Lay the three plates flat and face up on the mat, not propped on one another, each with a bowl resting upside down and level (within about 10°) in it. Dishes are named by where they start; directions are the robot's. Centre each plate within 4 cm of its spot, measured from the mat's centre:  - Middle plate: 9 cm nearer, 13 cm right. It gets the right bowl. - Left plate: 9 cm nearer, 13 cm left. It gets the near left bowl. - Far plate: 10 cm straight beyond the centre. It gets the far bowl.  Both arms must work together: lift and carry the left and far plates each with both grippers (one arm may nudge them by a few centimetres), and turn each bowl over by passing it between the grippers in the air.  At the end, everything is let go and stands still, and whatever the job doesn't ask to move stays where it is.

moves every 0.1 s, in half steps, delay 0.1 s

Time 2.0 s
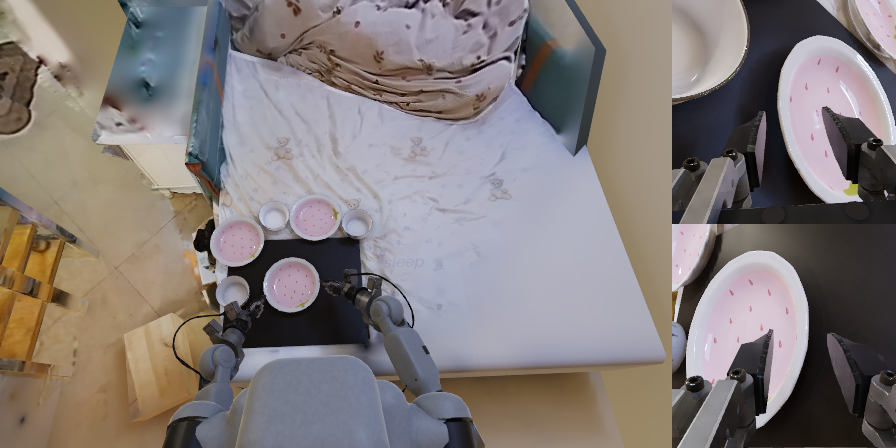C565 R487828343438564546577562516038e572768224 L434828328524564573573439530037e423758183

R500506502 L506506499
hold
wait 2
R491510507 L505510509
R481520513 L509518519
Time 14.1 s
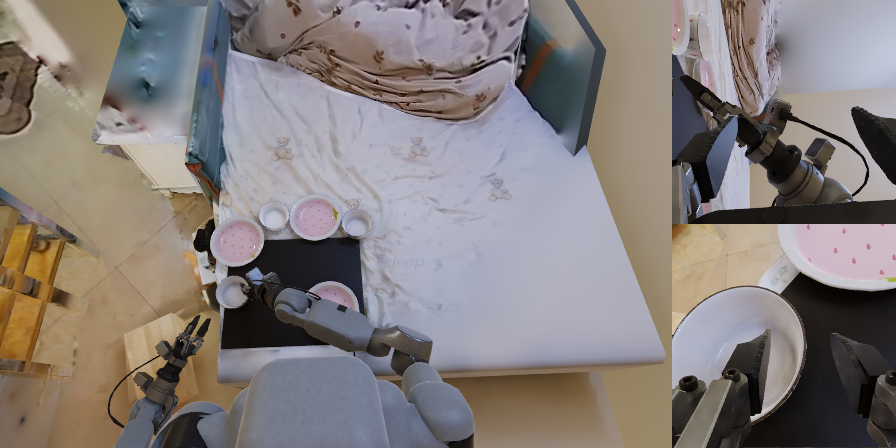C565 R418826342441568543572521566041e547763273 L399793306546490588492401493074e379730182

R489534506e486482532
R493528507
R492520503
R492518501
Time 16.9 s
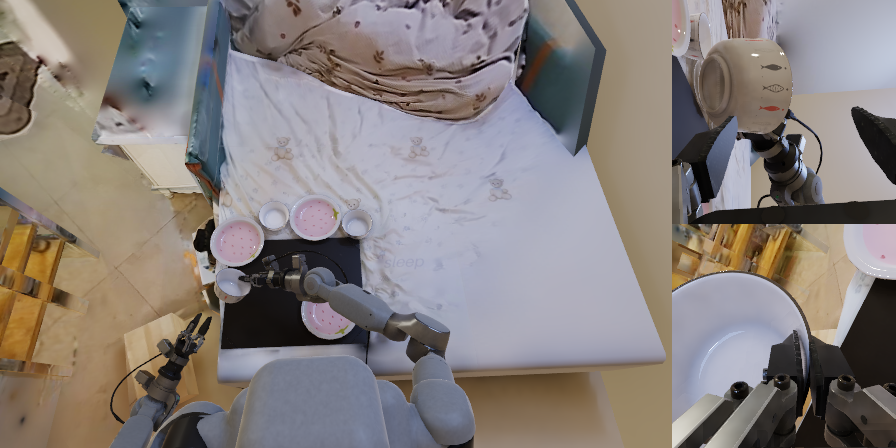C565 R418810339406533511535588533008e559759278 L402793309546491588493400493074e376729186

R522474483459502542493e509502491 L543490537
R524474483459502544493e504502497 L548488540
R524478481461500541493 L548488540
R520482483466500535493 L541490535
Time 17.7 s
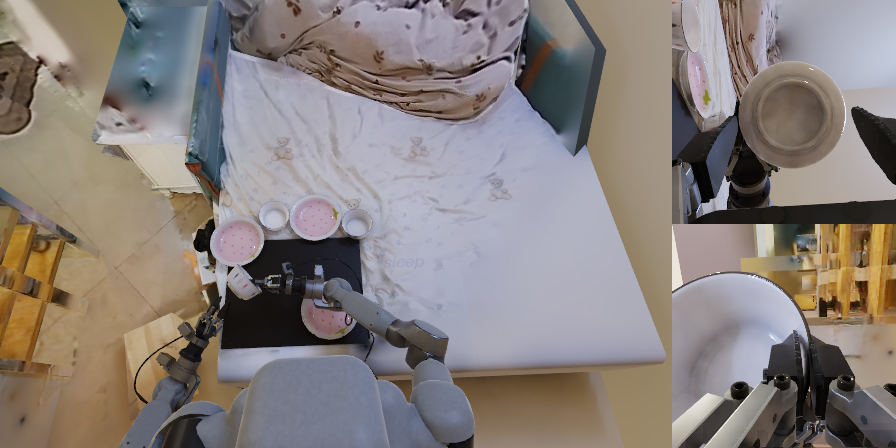C565 R425802333400493506493599493008e558761275 L414791320546490588492401493074e378734188

L504498503
R498494498
R498494500
R498494500
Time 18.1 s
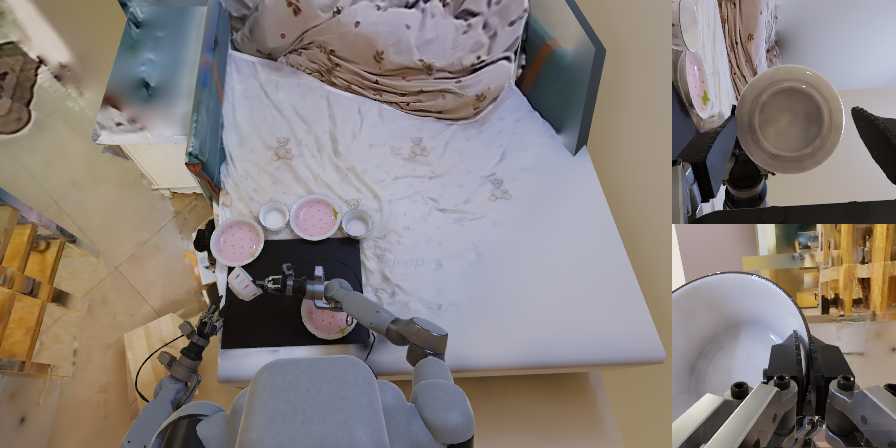C565 R425802333400493505493600493008e558760276 L415791320546490588492401493074e378734188

R498494500
R498494500
R498494500
R498494500
R498494500
R498494500
R498494500
R498496498
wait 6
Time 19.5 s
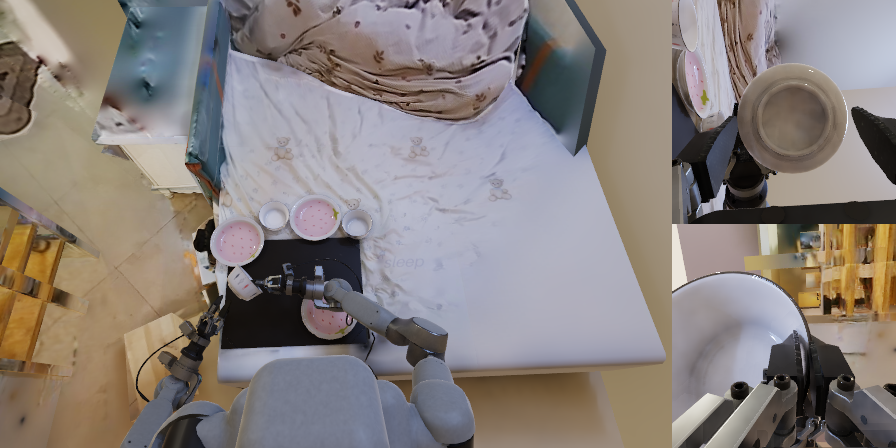C565 R425802333400493505492599493008e558760276 L415791320546490588492401493074e378735188

hold
L508498503
L517498508498498500500
L522496511
L520494512
L513496510
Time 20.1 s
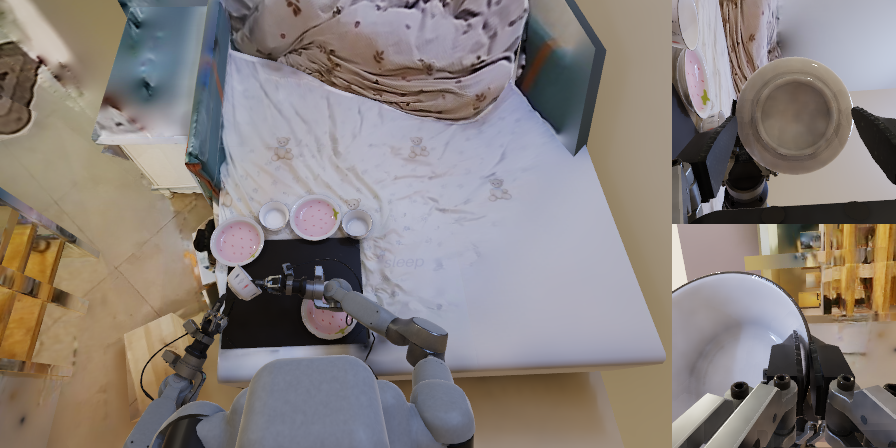C565 R425802333400493505492599493008e558760276 L418790322545491589492400494074e379735188

L511496509
L509498507498500502500
L509498507
L509496507
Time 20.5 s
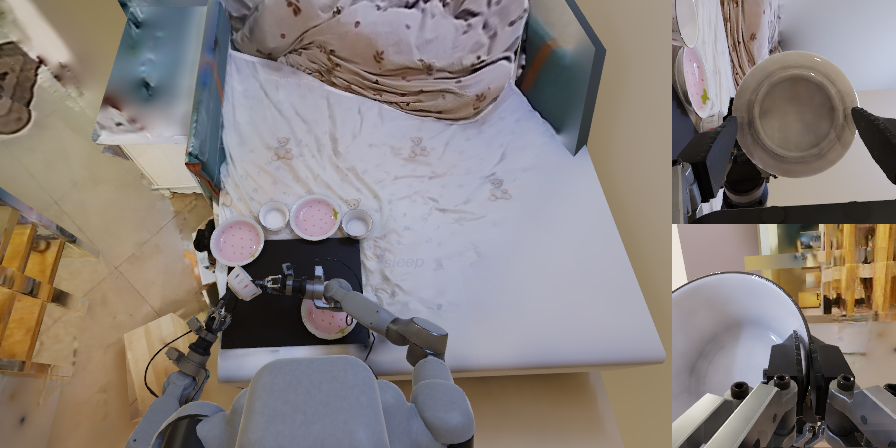C565 R425802333400493505492599493008e558760276 L421790323545492589493400494074e380736188

L507498507
L505498505502500498460
L502500502502500500460
L500504500500500500460
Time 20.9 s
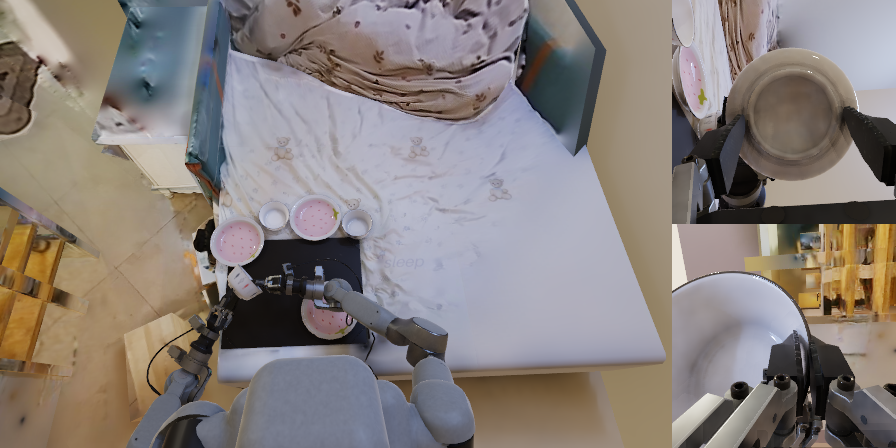C565 R425802334400493506492599493008e558760276 L421790325545491589493400494058e380737188

R497500496 L500502500500500500460
R497500496 L500502500500500500460
L502502500498500500460
hold
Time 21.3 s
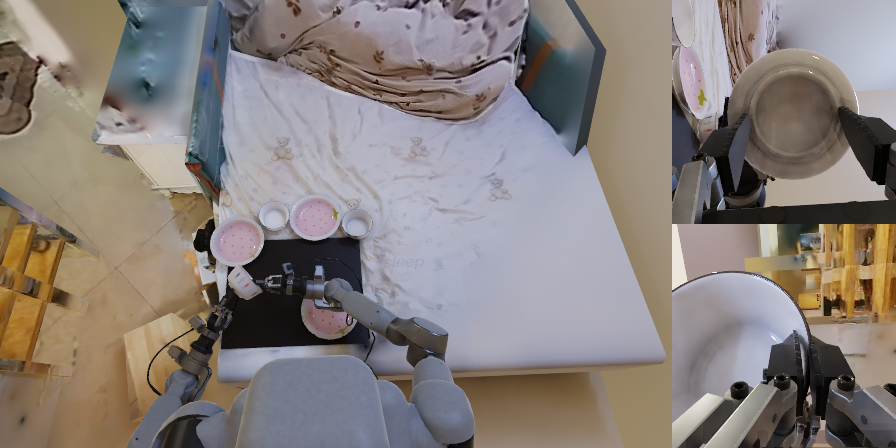C565 R425802334400493506492599493008e558760276 L421790325545491589493400494058e380737188

hold
hold
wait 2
R500500498500500500540
R500500498500500500540
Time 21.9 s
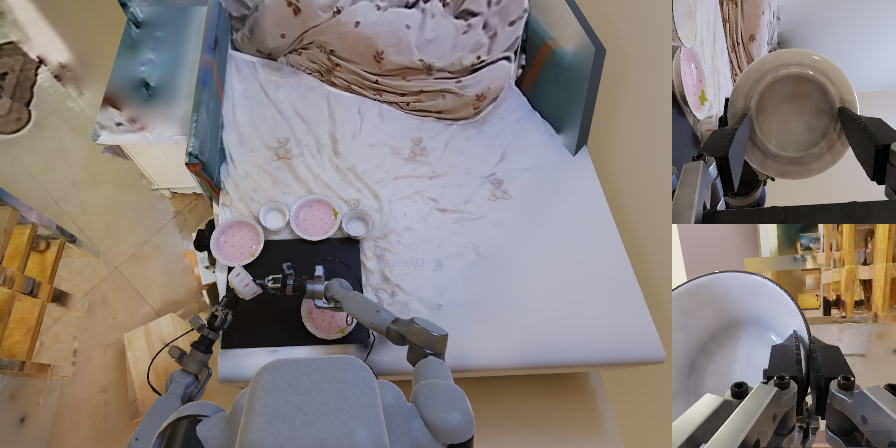C565 R425802333400493505492599493013e558760276 L421790325545492589493400495058e380737188

R509500505500502500539
R524508513500502498520e517484522 L498496500
R545514520498502498506e529478524 L494498501500502502490
R558516525 L490500501501502504490
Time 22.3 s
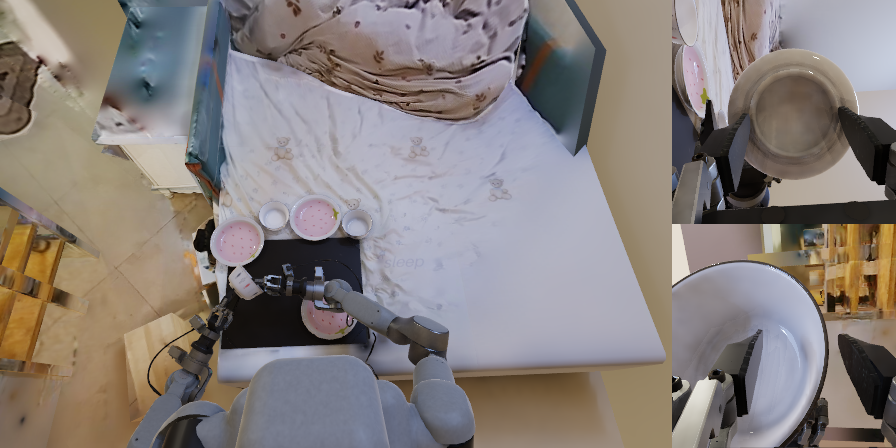C565 R427800332400491504491599492052e560759278 L422790324546492589493400495058e379736188

R567524538501508490495 L485508512496504513490
R568530545502512484495 L483516524489504522490
R551530554503516473492e555476507 L478516545484508534490
R532536558502520466494e551474507 L480518559483510541490
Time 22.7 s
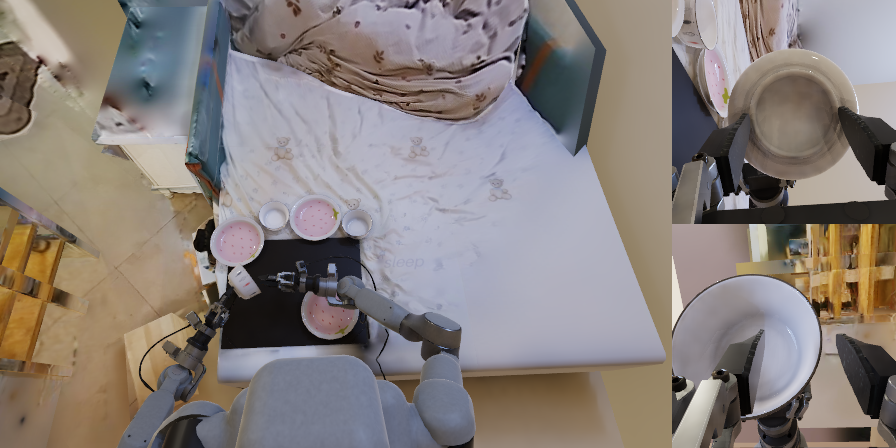C565 R438807339401503510503600492047e568756279 L419795328549507587508400504058e374733192

R510536559503524459492 L479518573482512547490
R498542561502528453495 L484518579478514547490
R494538561502528451495 L487516582478514549490
R494536563502528451500 L489516584478514549490e480508575
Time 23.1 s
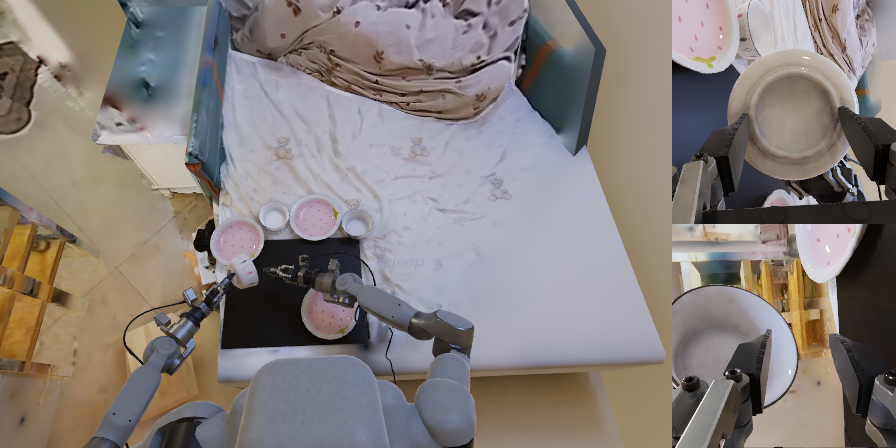C565 R438818350411536527535593490039e571753281 L414802342548540578543411518058e367729204

R492534566502528453500 L489516584478514549490e491522584
R490536562502528453500e438508522 L485514589480514547490
R495534553501522460500e436506520 L486512591480514547490
R498528547500520468500 L484516591478514549490
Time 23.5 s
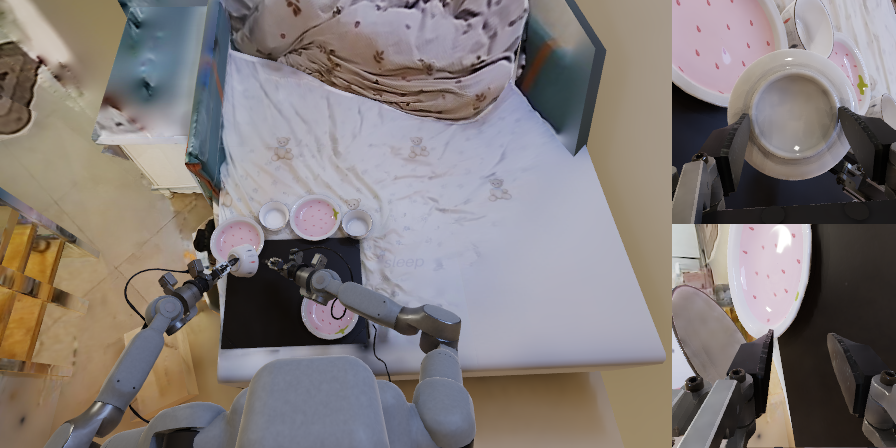C565 R434825359433562540561577483038e563753284 L411809357536569563573437527058e366733223

R514526545501516478500 L486516591478514549490
R510518529500510486500 L486516593480514547490e527516646
R519516520501508492500 L486518591480512547490e534502649
R514506514501506496500 L481520587478512549490
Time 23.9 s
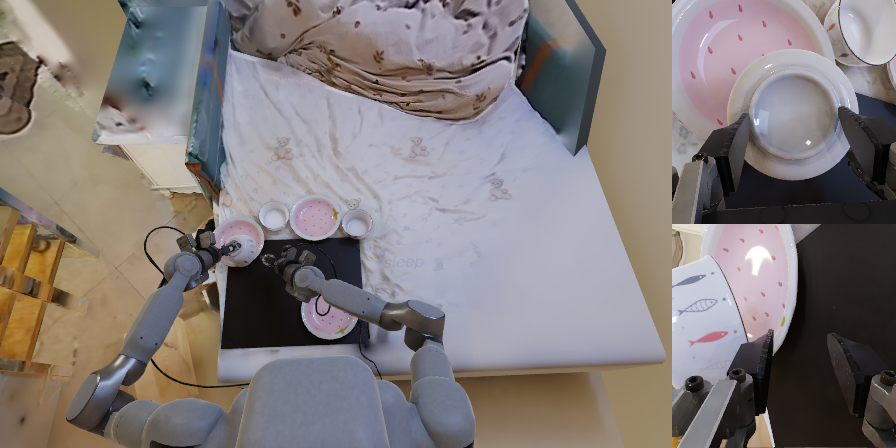C565 R434828364443568545568571480038e555753287 L407815372514587547592471526058e371736248

R516506512 L490518574481510539490
R513506510 L488512562484510532490e520436624
R513506510 L481510541489506526490e515448585
R513506510 L486504528494504517490
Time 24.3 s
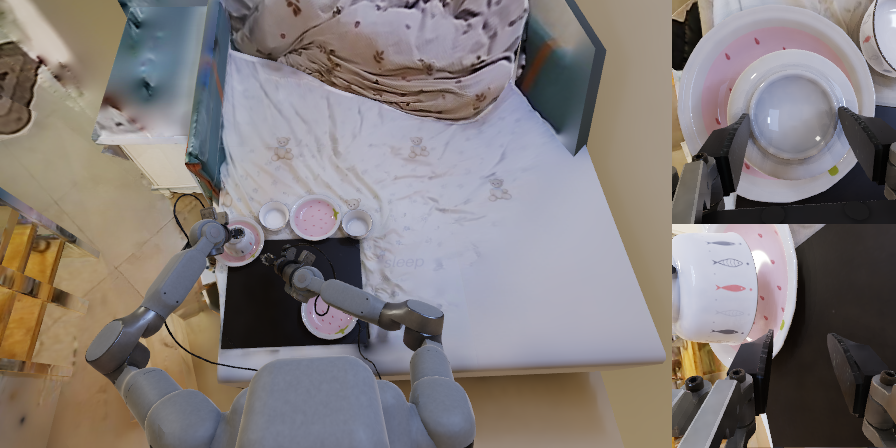C565 R434828364443569546568570479038e555753287 L405819384495593535598497521058e376730271

R513506510e505490509 L491502511497500508490
R513506510e505490509 L495500505
R516504512 L499498504
R518506514 L499498504
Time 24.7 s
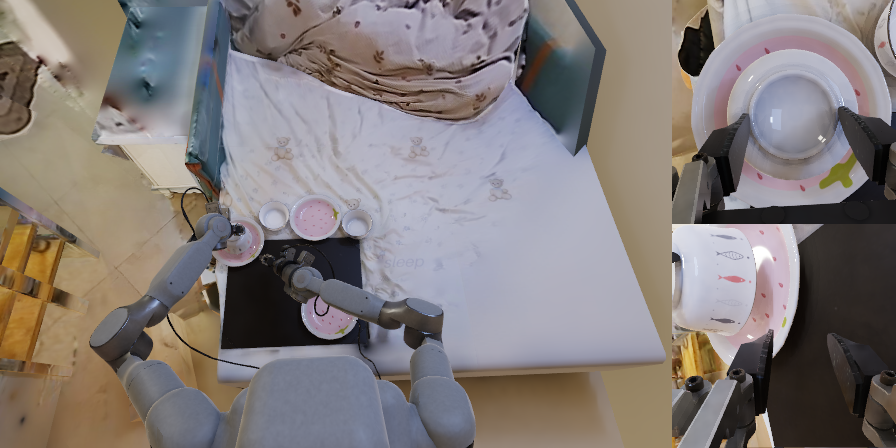C565 R434828363443568546568570480038e555753288 L404819384492594534598500521058e377728275

R518506512 L501498504
R516506512
R516506512
R516504512
R516504512
R516504512
R516506512
R516506512
R511504511
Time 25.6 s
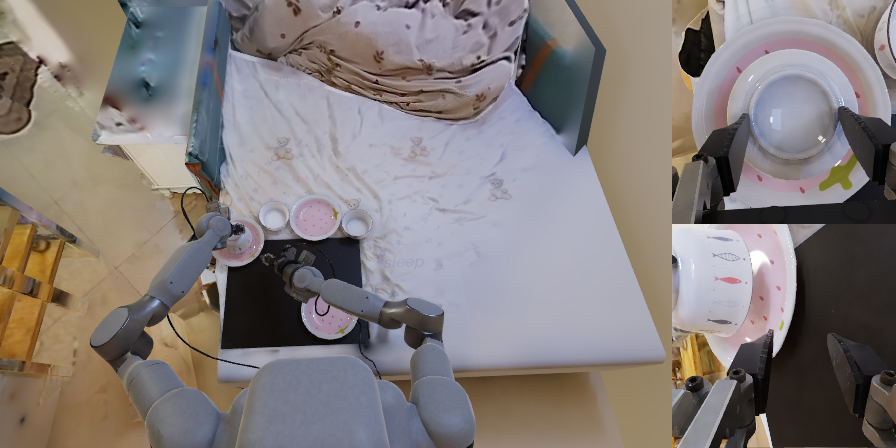C565 R434828364443569546568570479038e555752288 L404819385492594535598500521058e377728275

R511504509
R511504509
R509502507
R507502505
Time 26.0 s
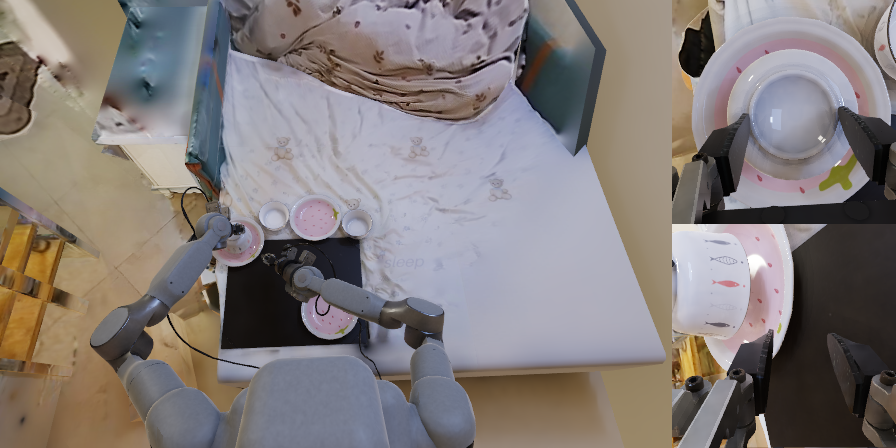C565 R435829364444569546568570479038e555752288 L404819385492594535598500522058e377728275

R507502505
R504502503
R504502503
R504502503
R504502503
hold
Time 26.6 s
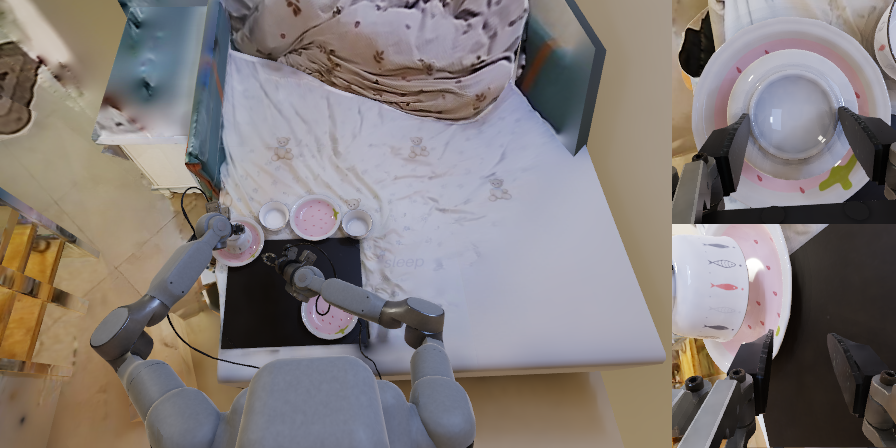C565 R436829365444569546568570478038e555752288 L404819385492594535598500522058e377728275

hold
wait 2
L500508500
L500518498
L499526496
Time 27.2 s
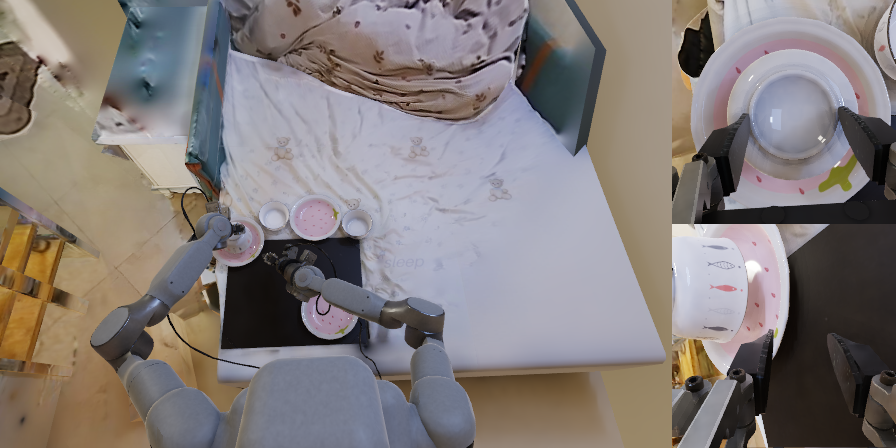C565 R436829365444569546568570478038e555752288 L405821385492593535598500522058e377727276

L499530494e495480511
L499526494e492472515
L494516497
L492512499
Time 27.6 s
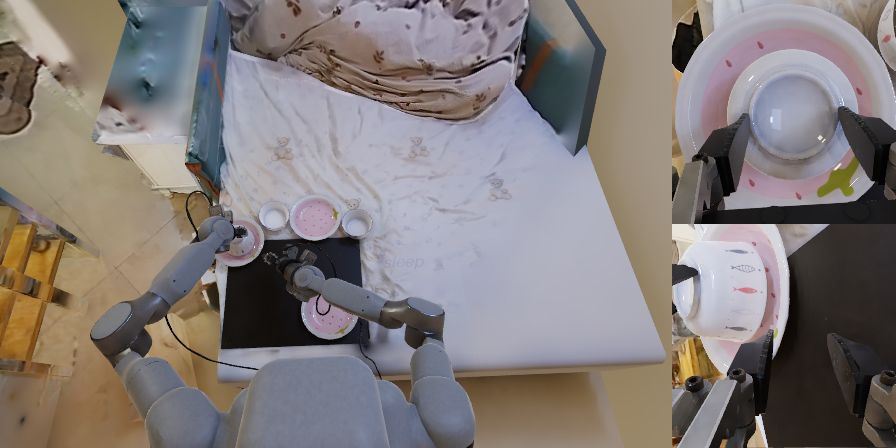C565 R436829365444569546568570478038e555752288 L405825384492594535598500522058e377725277

L496512499
L500514498e496478513
L499516496e496474515
L494510497
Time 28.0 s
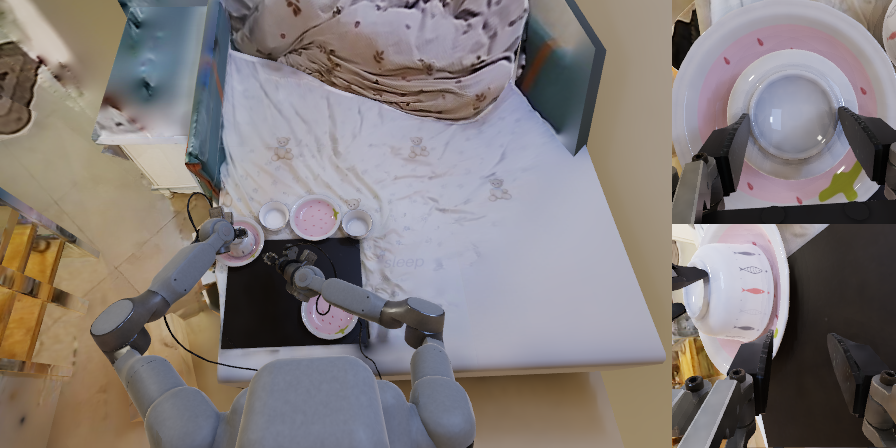C565 R436829365444569546568570478038e555752288 L406828384493594535598499521058e377724278

L492504499500500500517
L496504499500500500517
L496502499500500500515e497484508
L496502499500500500505e497484508
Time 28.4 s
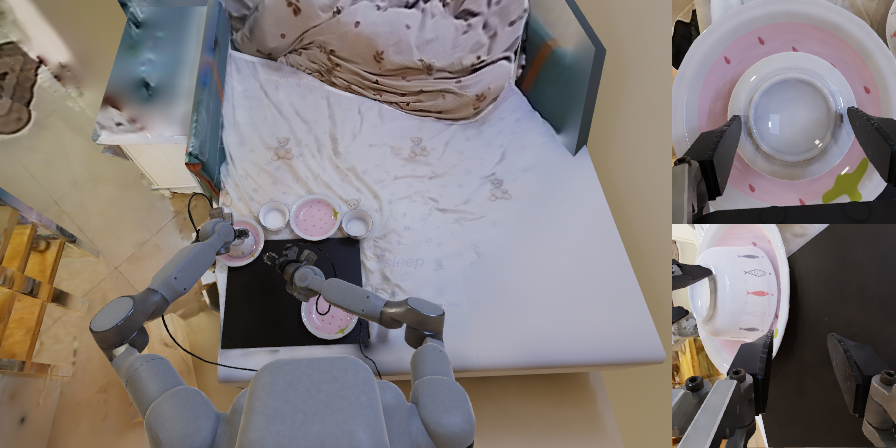C565 R436829365444569546568570478038e555752288 L405828384493593535598499522073e377722280

L494502497
L496504497
L497504496
L497504496
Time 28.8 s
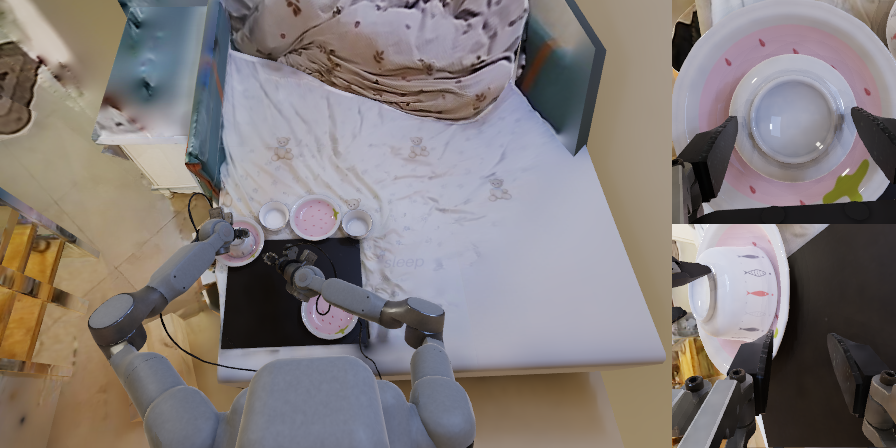C565 R436829365444569546568570478038e555752288 L405828384493593535598499521073e377720280

L497504496
L497504496
L497502496
L499502496
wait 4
L500496498
L498488498
L490478497505500495483
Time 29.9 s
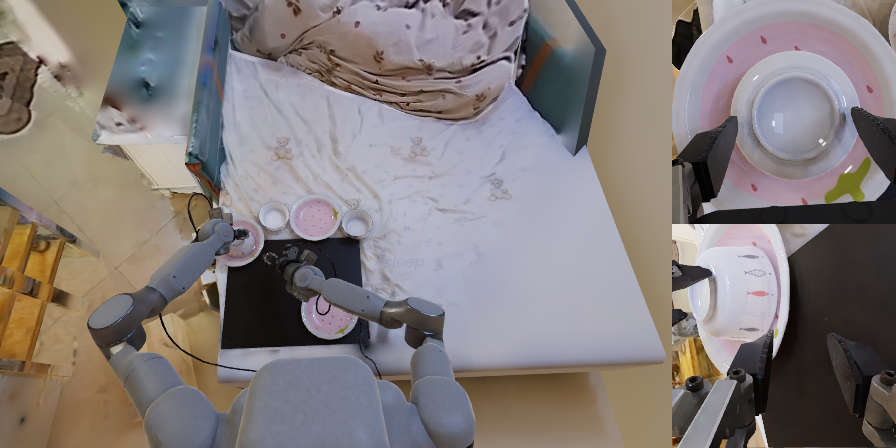C565 R436829365444569546568570478038e555752288 L404828383493594535598500521073e375719279

L482468500511502491483e465468476
L461472493516502484474e449464452
L450480488521502479483
L431500481529502472483
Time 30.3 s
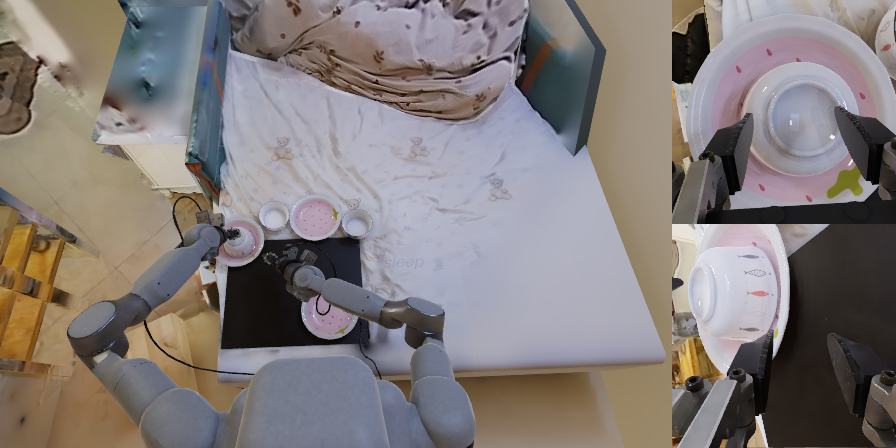C565 R436829365444569546568570478038e555752288 L399822384504589546597485519046e368715271

L428516475532504468490
L419534470532502468494
L420544472532500468500
L430546475525500475500
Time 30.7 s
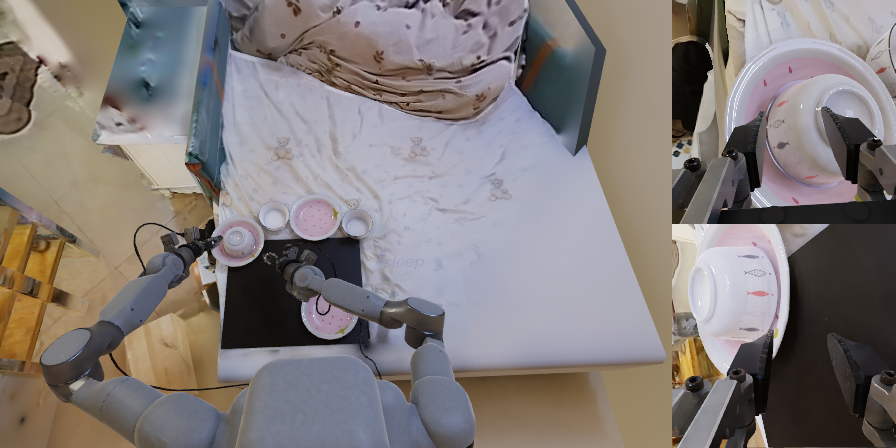C565 R436829365444569546568570478038e555752288 L387824381528570566590457508037e362716259

L437544480520500481500
L463528493514500486500
L473524493507498493500
L486510500
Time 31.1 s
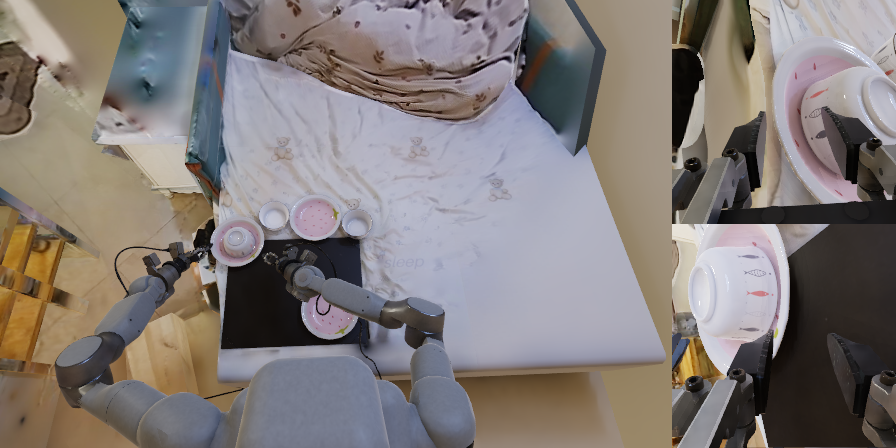C565 R436829365444569546568570478038e555752288 L379831378535560573585447503037e364722257

L496502503
L500498502
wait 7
L506508511
L511516521
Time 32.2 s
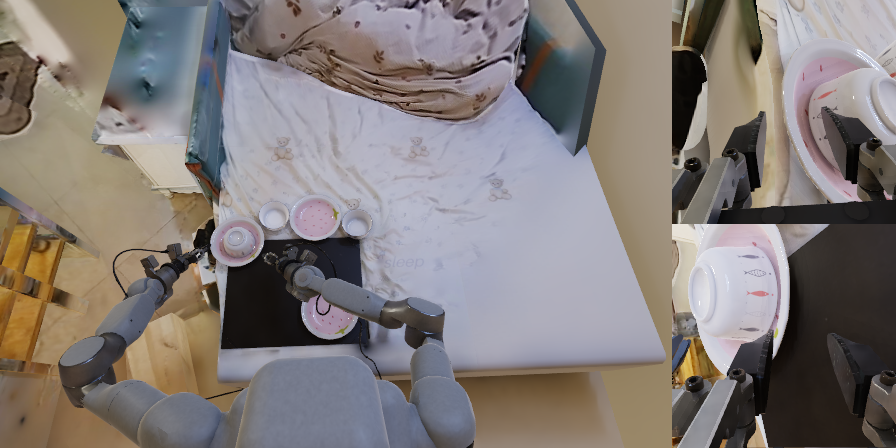C565 R436829365444569546568570478038e555752288 L379831378534559573585447503037e366724258

L514522528
L510522529
L505520526
L505516520
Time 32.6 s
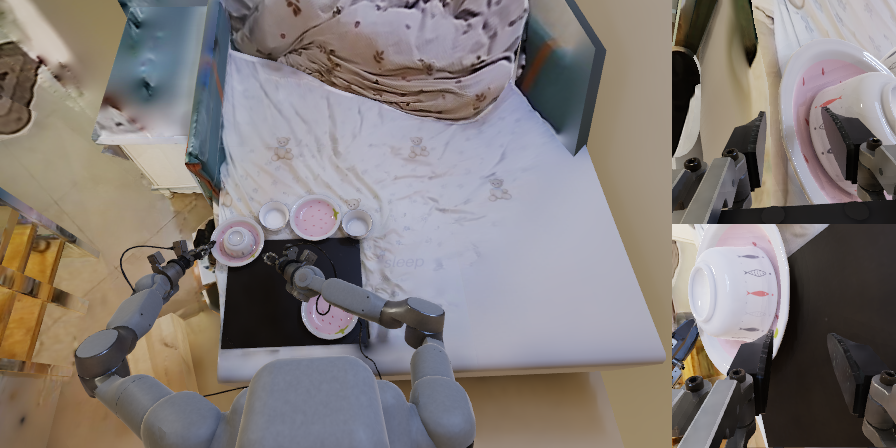C565 R436829365444569546568570478038e555752288 L382836383535559573584446503037e370728263

L502512514
L502510512
L501508510
L504508512
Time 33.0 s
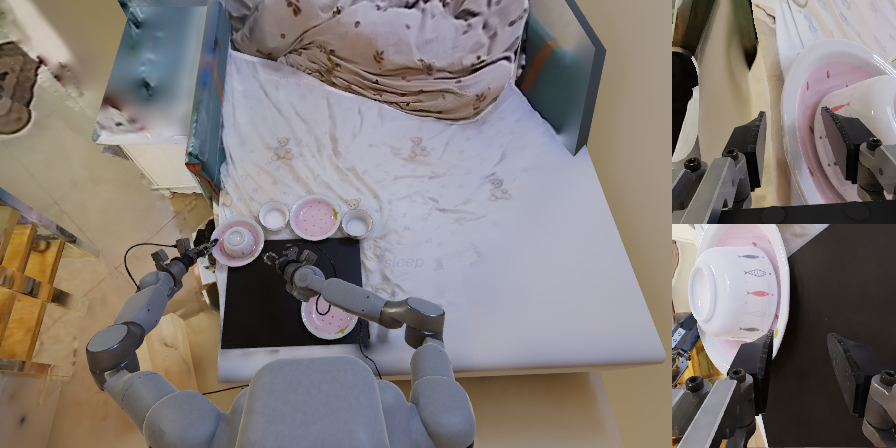C565 R436829365444569546568570478038e555752288 L383838386535559573584447503037e373731266

L503508510
L503508510
L501506508
L499504504500500500464
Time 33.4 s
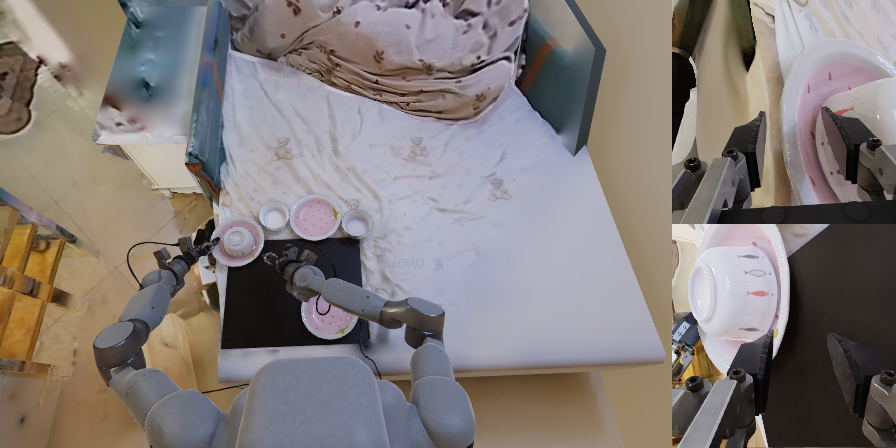C565 R436829365444569546568570478038e555752288 L383839388535559573584447503037e375732267

L498502502500500500464
L498502500500500500475
L500502500500500500489
L500502500498500500489
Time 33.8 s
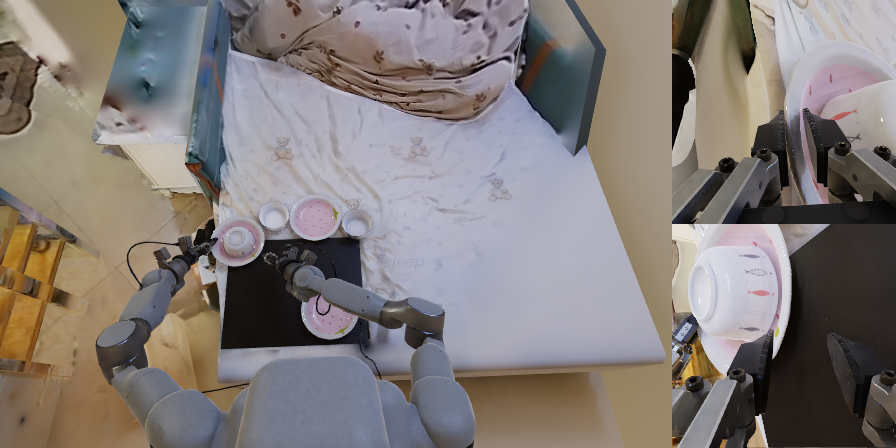C565 R436829365444569546568570478038e555752288 L383839388535558573584446503012e375732268

L500502500498500502489
L503502492
L506502483
L509502477
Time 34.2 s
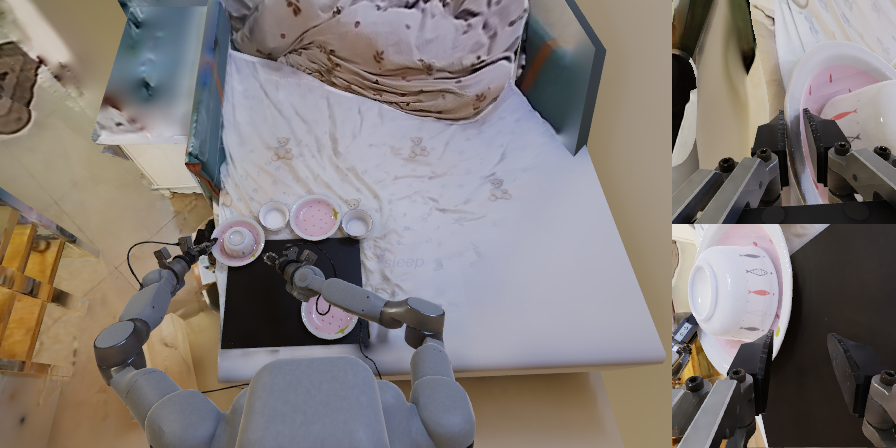C565 R436829365444569546568570478038e555752288 L384838387534558574585447503012e374731266

L511504474
L511506474
L511506476
L510506481
